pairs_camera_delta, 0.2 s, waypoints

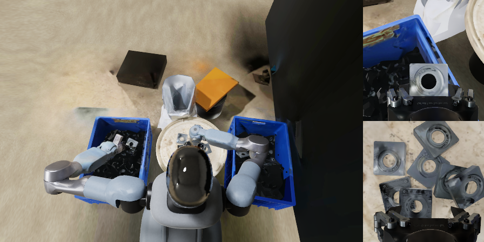R 79 210 1484, -5 47 88, 99 16 -4, 97. L -371 178 1492, 21 3 98, 89 40 -21, 75. Camera 1471, 2 -48 -87

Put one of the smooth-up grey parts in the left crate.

R: position x=-10 y=+2 z=+0 rotation rx=-0.2 ry=+0.0 rz=+0.1 grip=-1 | L: position x=-12 y=+1 z=+1 rotation rx=+0.1 ry=-0.1 rz=-0.1 grip=-41
